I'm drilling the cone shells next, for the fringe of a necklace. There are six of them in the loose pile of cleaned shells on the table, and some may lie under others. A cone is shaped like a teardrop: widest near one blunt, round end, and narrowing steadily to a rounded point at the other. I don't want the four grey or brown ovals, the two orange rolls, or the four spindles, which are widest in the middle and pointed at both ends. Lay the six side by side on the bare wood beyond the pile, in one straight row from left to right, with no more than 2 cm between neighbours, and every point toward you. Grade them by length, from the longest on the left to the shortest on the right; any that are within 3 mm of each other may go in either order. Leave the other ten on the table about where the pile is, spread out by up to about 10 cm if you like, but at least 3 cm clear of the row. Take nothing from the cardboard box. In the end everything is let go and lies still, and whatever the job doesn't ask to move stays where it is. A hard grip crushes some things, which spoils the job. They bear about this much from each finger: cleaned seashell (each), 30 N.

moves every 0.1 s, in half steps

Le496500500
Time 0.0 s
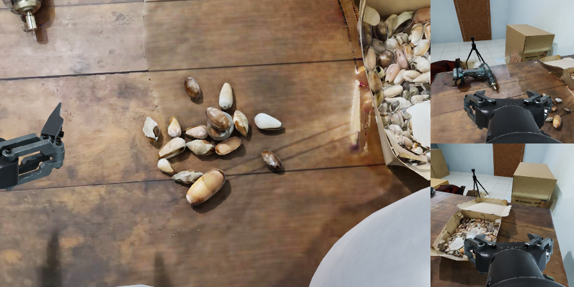C570 R627673338471560575593498538103e641625191 L465669324515556581598499482104e492639180

L502498504500504502500e486498499
L506496508500508502500e468496500
L509496513500510504500e454492501
L511496517500512506500e442488503
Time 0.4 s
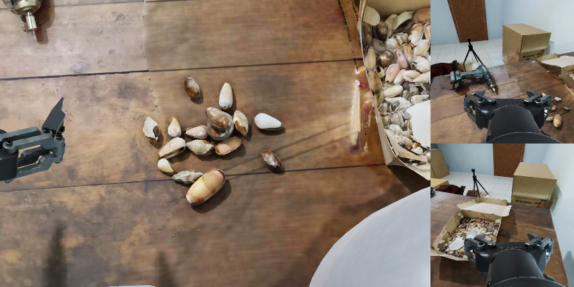C570 R627673338471560575593498538103e641625191 L466668326518557580597502476104e485638180

L517494517498516506500e428484504
L521496519498520506500e415478509
L523498521498522508500e405472515
L525500519496524508500e399464520
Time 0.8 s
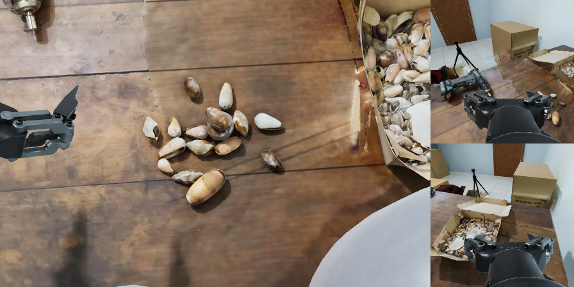C570 R627673338471560575593498538103e641625191 L471667330527559576592506462104e467633183

L531500520495526510500e392458530
L533504518493526510500e390450538
L537508514491528510500e387442550
L537512512489530511500e388434562
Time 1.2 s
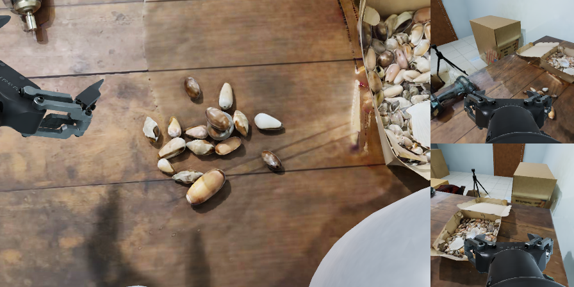C570 R627673338471560575593498538103e641625191 L477667334536564568584510446104e446624190

L539516510489530513500e392428574
L540520506487530513500e399420584
L540524500485530513500e408414595
L536528498485530515500e420408604
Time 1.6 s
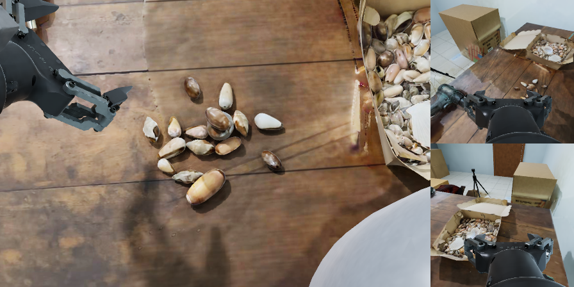C570 R627673338471560575593498538103e641625191 L487671335544574551567511426104e423605211

L534532494485528517500e432404612
L531534490485528519500e447404621
L529536486483528519500e461404626
L523538483483526519500e477404631
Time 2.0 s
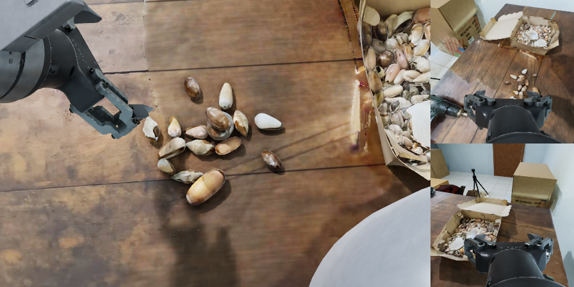C570 R627673338471560575593498538103e641625191 L494678333542584533549510413104e413584237

L517538483483524521500e495410632
L511536485485524523500e509410633
L507536484487524523500e523416629
L503536482487522523500e537422624
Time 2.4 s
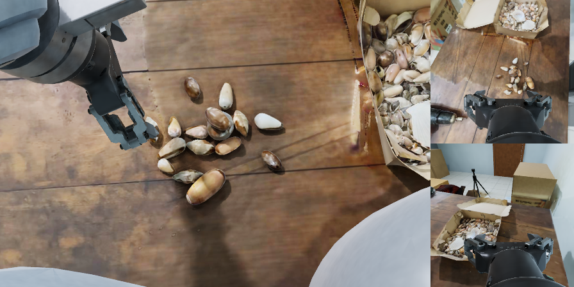C570 R627673338471560575593498538103e641625191 L497684330534592519534507406104e414568261

L499534484487520523500e547430619
L495532486489518523500e556436611
L491530487491516522500e562444600
L491526489491516522500e567452590
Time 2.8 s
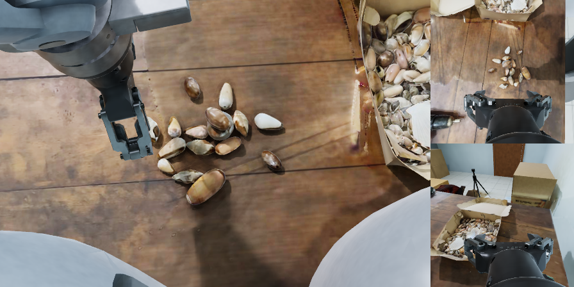C570 R627673338471560575593498538103e641625191 L497691327518598506518503402104e427553286

L488524493493516520500e569460582
L488520495495514518500e568466572
L486518495495512518500e565472560
L490514497497510516500e559478551
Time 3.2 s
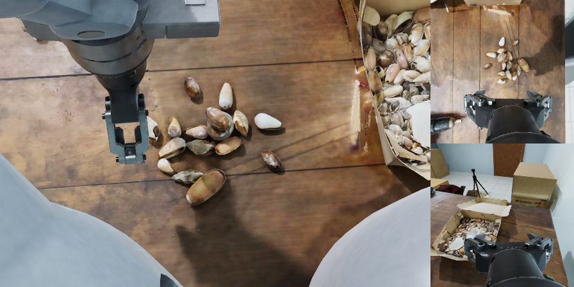C570 R627673338471560575593498538103e641625191 L495695326506600501508501400104e441546300

L490512499497508514500e550484541
L492510500497508510500e540488532
L494506502500504508500e531492522
L496504500e517496513
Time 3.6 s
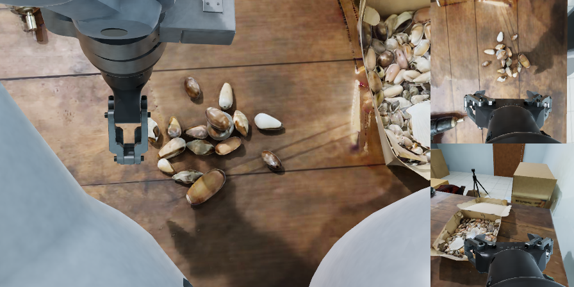C570 R627673338471560575593498538103e641625191 L494697326499600500504500400104e448544306

L498502498e506498504
L498502498
hold
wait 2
L502500498498502500460
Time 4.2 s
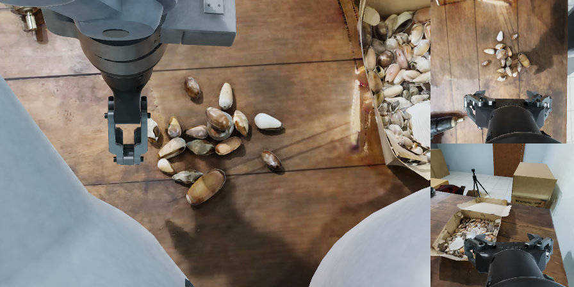C570 R627673338471560575593498538103e641625191 L494697326499600500504500400100e450543307

L506498498498502500460
L524496505500504500460e547480523
L540492508500504500460e566474532
L557492513502508502465
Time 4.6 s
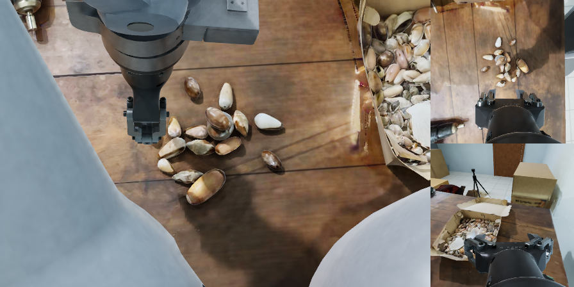C570 R627673338471560575593498538103e641625191 L500696326498600499502499400045e459541312

L575496516502510500477
L591498513500512498491e576500540
L595500515500510500500e584502539
L591500519502510500500
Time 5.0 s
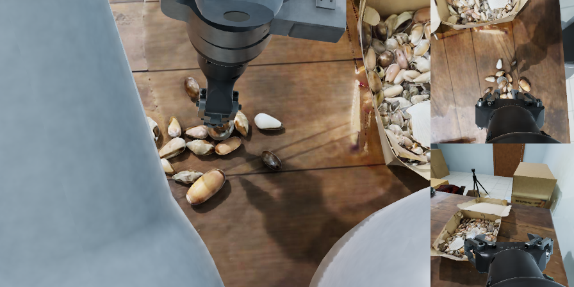C570 R627673338471560575593498538103e641625191 L518696328498600499494499400030e473541319

L585500517500510498500
L567498514500508500500
L553498511500506500500
L532500506
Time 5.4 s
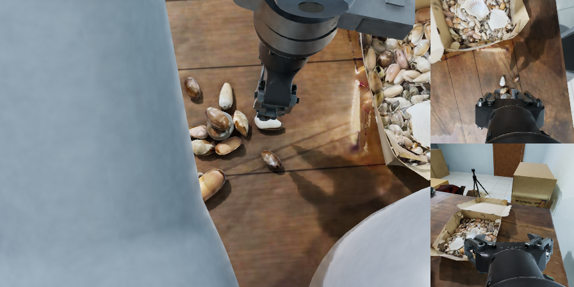C570 R627673338471560575593498538103e641625191 L530696331499600499489499401030e481543323

L516500505
L506500502
hold
hold
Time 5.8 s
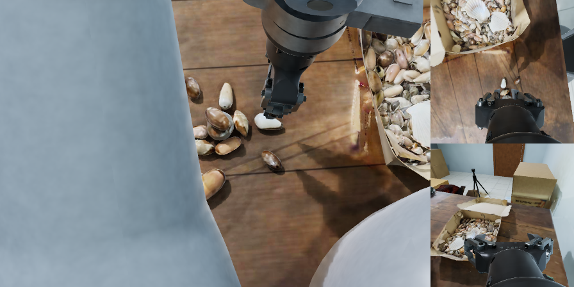C570 R627673338471560575593498538103e641625191 L531696331499600499489499401030e482544323

hold
L502504500
L502510500
L500512500
L500508502
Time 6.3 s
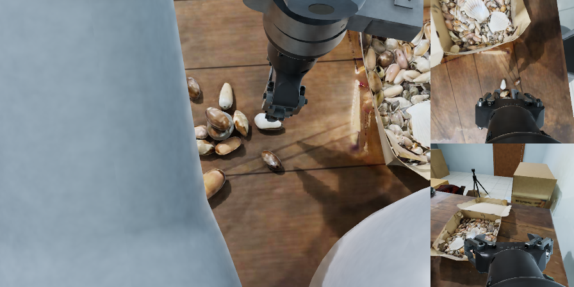C570 R627673338471560575593498538103e641625191 L532697331499600499489499401030e482545324

L500508502
L500510504
L500512504
L500508504
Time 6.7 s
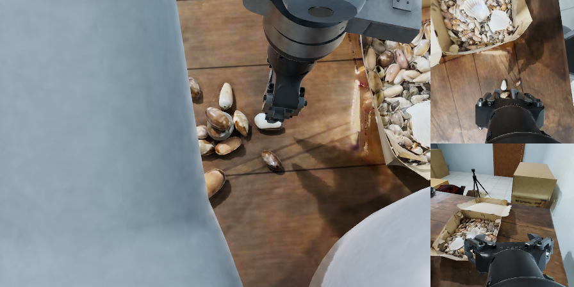C570 R627673338471560575593498538103e641625191 L532699331499600499489499401030e483547325

L500508502
L500512502
L500514502
L498508504e492512504
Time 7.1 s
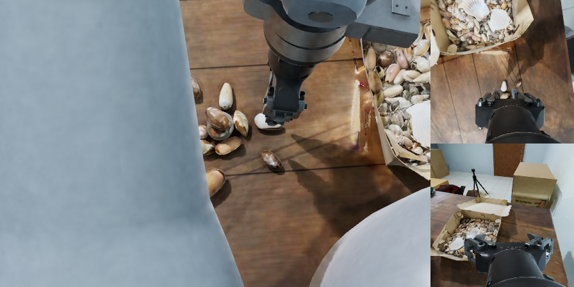C570 R627673338471560575593498538103e641625191 L533701331499600499489499401030e484548326

L498508504e490512503
L500510502
L500512500
L500506502
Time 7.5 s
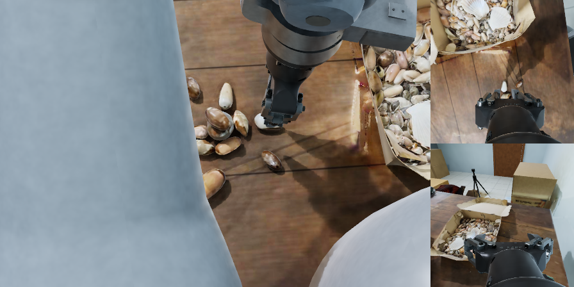C570 R627673338471560575593498538103e641625191 L532703331499600499489499401030e482551326

L498508502
L498510502
L498514502
L500508502
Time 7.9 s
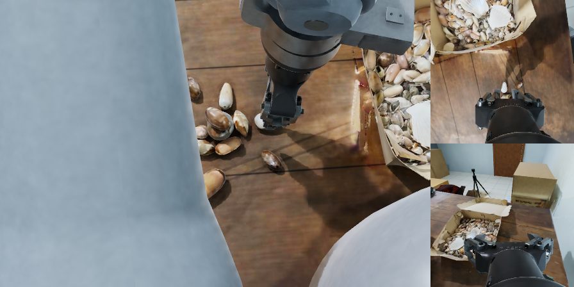C570 R627673338471560575593498538103e641625191 L532705331499600499489499401030e483552327

L498508502
L498510502
L498514502
L498508502
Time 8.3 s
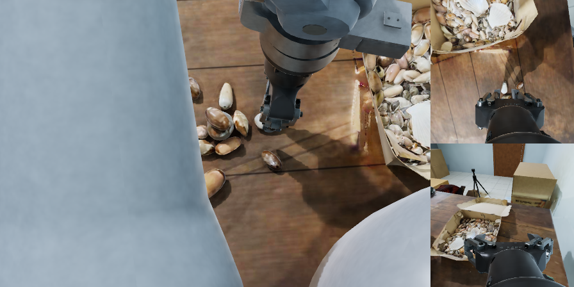C570 R627673338471560575593498538103e641625191 L532707331499600499489499401030e483554328

L498508502
L498510502e492514504
L498514502e492518504
L500508502
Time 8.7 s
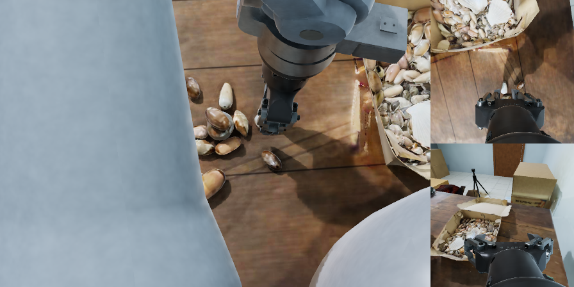C570 R627673338471560575593498538103e641625191 L532709331498600499489499401030e482556329

L502504502
L500506504
L500508502
L500508502
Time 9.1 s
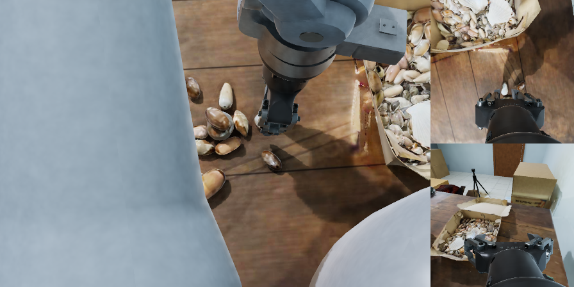C570 R627673338471560575593498538103e641625191 L532710331499600499489499401030e483558329

L498508502
L498508502
L498508502
L498510502
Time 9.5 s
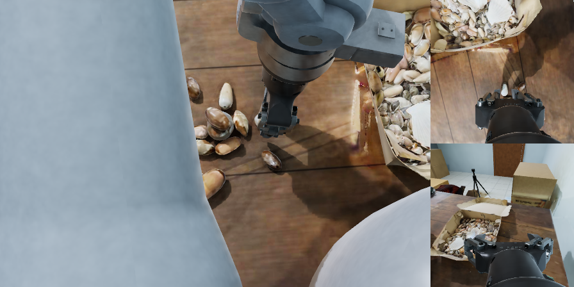C570 R627673338471560575593498538103e641625191 L532711331499600499489499401030e483559329

L498510502
L498508502
L500508502
L498510502
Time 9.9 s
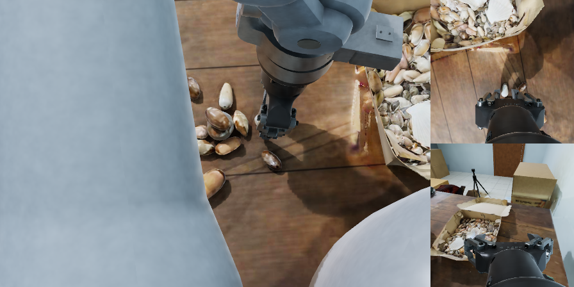C570 R627673338471560575593498538103e641625191 L533713331499600499489499401030e483560330

L498510502
L500500500
hold
L500498500
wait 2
L498496504
L496494508502500500500
L496496506502500500494
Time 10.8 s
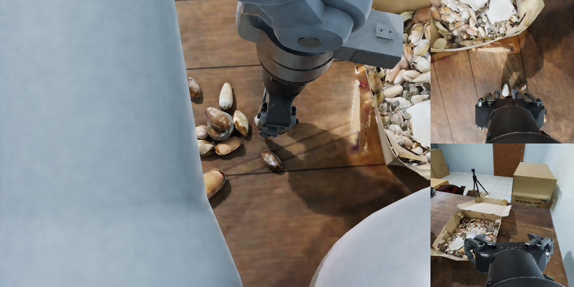C570 R627673338471560575593498538103e641625191 L532712332499600499489499401029e483560330

L498498502502500500494
L498500500500500500488
L498500500500500500488
L498500502500500500488
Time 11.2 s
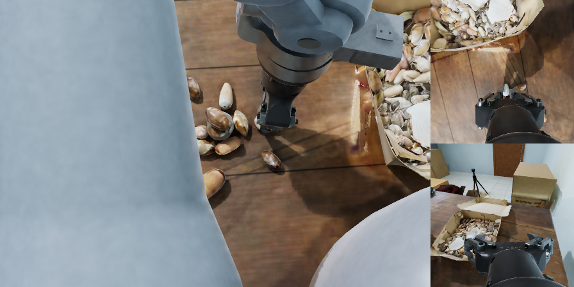C570 R627673338471560575593498538103e641625191 L532712332499600500489499401017e483560330

L498500502500500500492
L498500502500500500494
L498500502502500500494
L498500502502500500494
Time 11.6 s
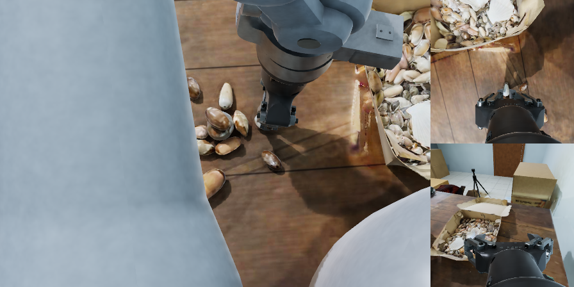C570 R627673338471560575593498538103e641625191 L532712332499600500489500401016e483559329

L498488500500500500504
L498476500
L500448502
L500428498
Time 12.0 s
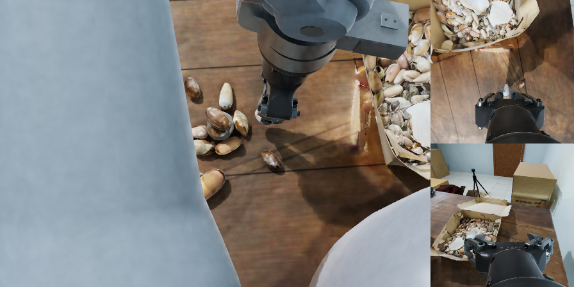C570 R627673338471560575593498538103e641625191 L532705332498600500489500401016e482554328

L502440500
L502462498
L500484496
L500494500
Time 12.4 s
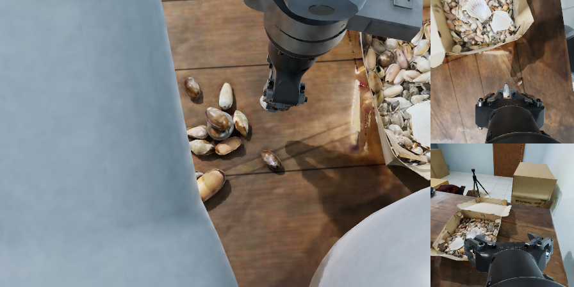C570 R627673338471560575593498538103e641625191 L532698332499600500489500401016e480548325

hold
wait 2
L498500502500502500500
L496500504500504500500
L489500515500518500500
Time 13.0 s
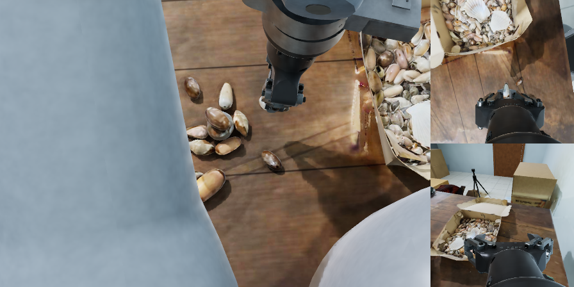C570 R627673338471560575593498538103e641625191 L532698332499600500485500401016e481547324

L484500527500532500500
L473500545502550500500
L465500556502564502500
L454498568502574502500e484502497
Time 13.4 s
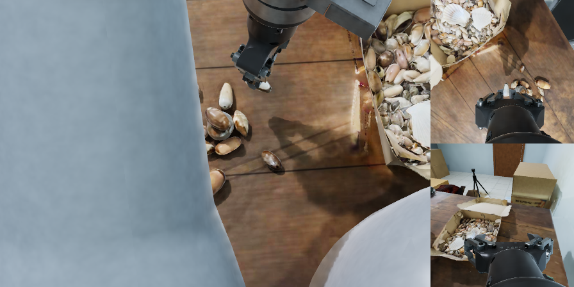C570 R627673338471560575593498538103e641625191 L526698340499600500445500416016e484544324

L454498576502584500500e466512500
L456502576500582500500
L456500572500582502500
L458500566502572502500e470522502
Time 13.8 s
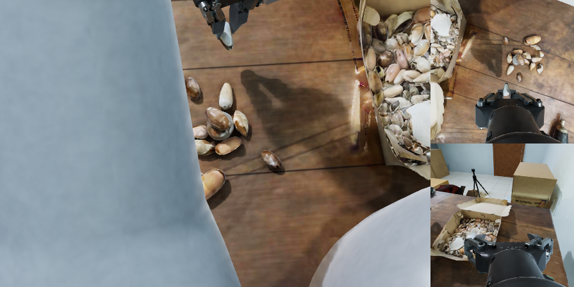C570 R627673338471560575593498538103e641625191 L517698354499600501406499465016e481545324

L463500560502562500500e450532501
L480508541500544498500
L488512529500530498500
L493532514500516500500e471544508
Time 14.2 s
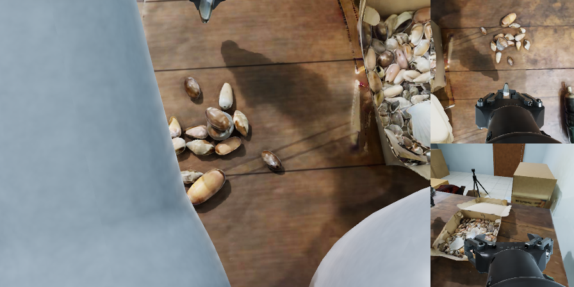C570 R627673338471560575593498538103e641625191 L512700362500600502400500495016e475551325

L494548508e467560512
L504556498
L504552500
L502536500e484544505
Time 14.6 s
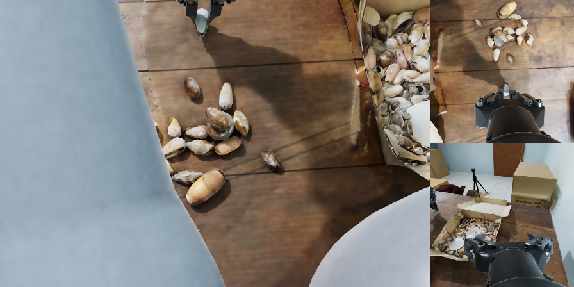C570 R627673338471560575593498538103e641625191 L511710362499600502400499496016e472561327

L498522500e474536501
L502510502500500498514
L504504500500500498506
hold
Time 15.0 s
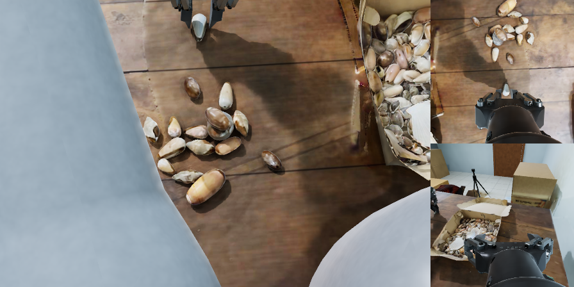C570 R627673338471560575593498538103e641625191 L511712362500600502400500496023e469565327

Le490510499
Le492510500
hold
hold
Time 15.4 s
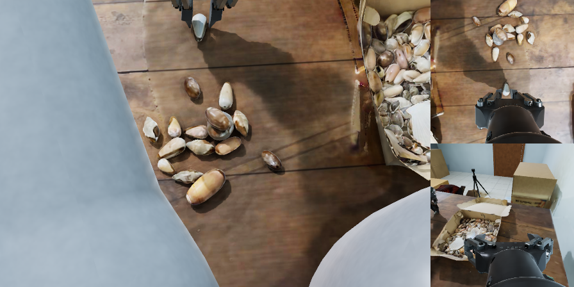C570 R627673338471560575593498538103e641625191 L511712362500600502400500496023e468565326

hold
L502490500
L500480500
L500452502
L500432500
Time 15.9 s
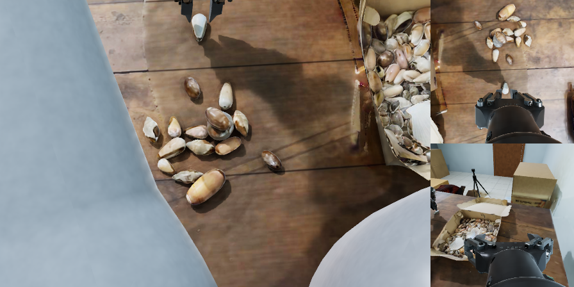C570 R627673338471560575593498538103e641625191 L511706362500600501400500496023e466562325

L500442492500498500508e473468478
L497464478500494500508e469484480
L495486452500488500506
L492494437500484500500
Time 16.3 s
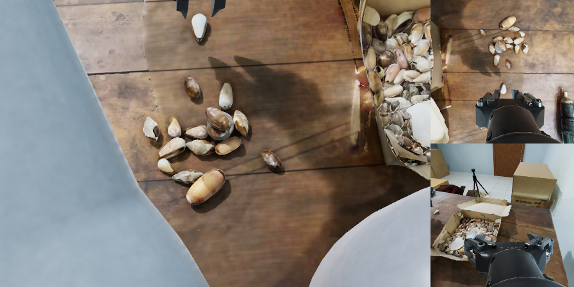C570 R627673338471560575593498538103e641625191 L510699357500600502401500489029e460557321

L487500415498480500500
L481502405498478500500
L483500403496478500500
L483500405496478500500
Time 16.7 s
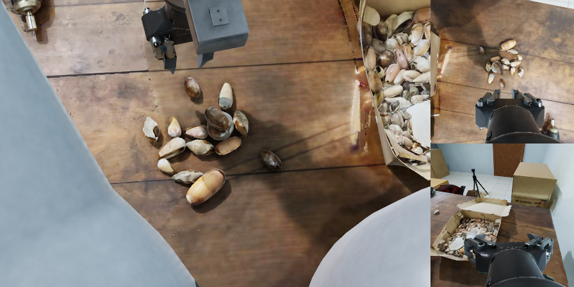C570 R627673338471560575593498538103e641625191 L507699340499600502404500472029e453555316

L486500425498484500500
L490500437498488500500
L494498464500492500500
L497500478
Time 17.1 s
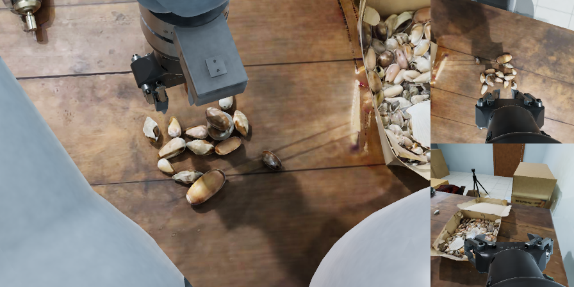C570 R627673338471560575593498538103e641625191 L505699329499600501406500465029e449554312

L498500492
hold
hold
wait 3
L500506500500498500494
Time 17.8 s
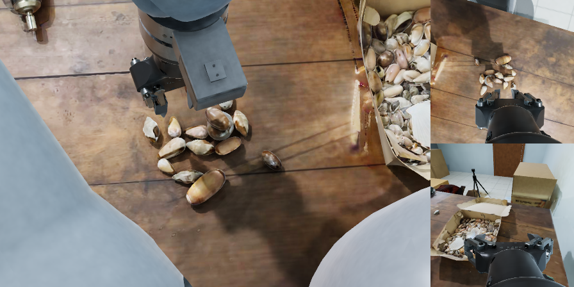C570 R627673338471560575593498538103e641625191 L505699329499600501406500465029e448554312

L498512500500498500494
L498530500500500500495
L498546500
L498554498
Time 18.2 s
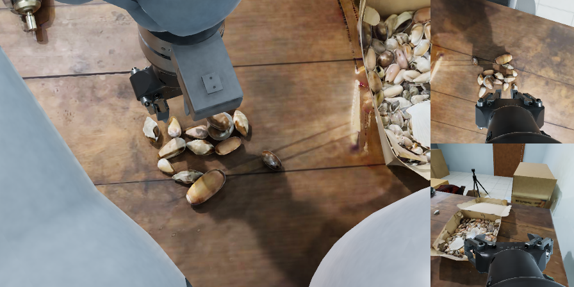C570 R627673338471560575593498538103e641625191 L505704329500600502407500464024e449558314

L498554498
L498538500
L498522500
L500510502500500500494
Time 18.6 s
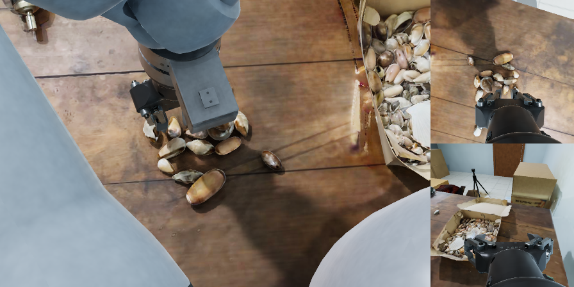C570 R627673338471560575593498538103e641625191 L505712329500600502407500464024e451564317

L500504500500500500494
L500502500500500500488
L500502500500500500489
L500502500498500500492
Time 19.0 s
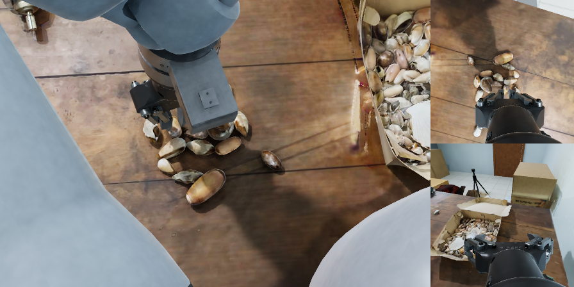C570 R627673338471560575593498538103e641625191 L505712329500600502407500464013e451564317

hold
hold
hold
L500490500500500500504
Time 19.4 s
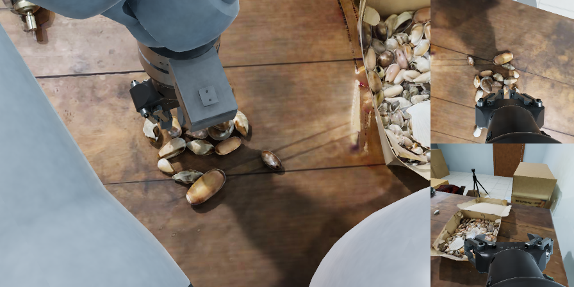C570 R627673338471560575593498538103e641625191 L505712329500600501407500464013e451564317

L500478500
L502448500
L504426498
L506438502
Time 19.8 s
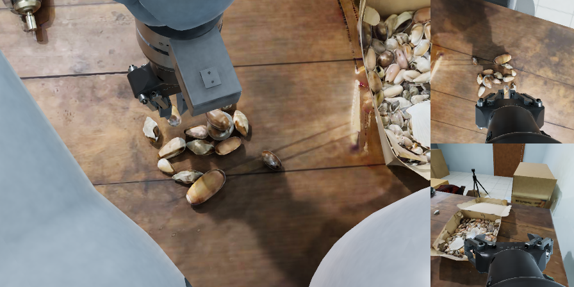C570 R627673338471560575593498538103e641625191 L504702329499600501407500464013e449557314

L504460498e501466486
L502482498e504480496
L500494500
hold
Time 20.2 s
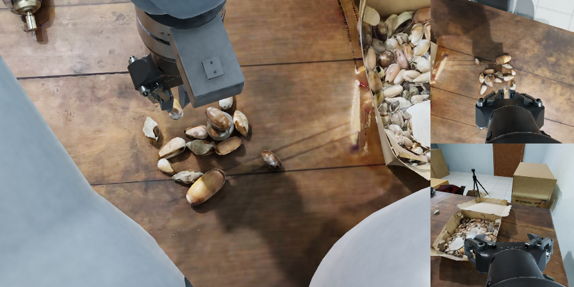C570 R627673338471560575593498538103e641625191 L505699329500600501407500464013e449553312

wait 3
L502500500500498500500
L504500502500490500500
L504500506500484500500
L507500510500474500500
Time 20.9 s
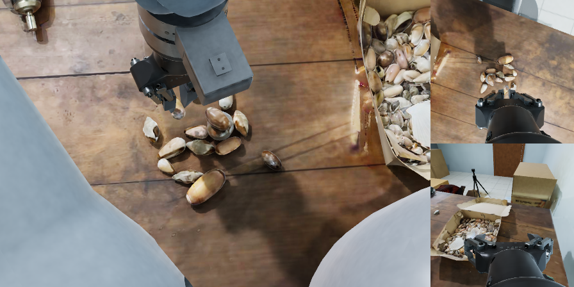C570 R627673338471560575593498538103e641625191 L505698330500600501410500455013e449554312

L509500517500462500500
L513500523500450500500
L515500527502440500500
L520500531502426500500
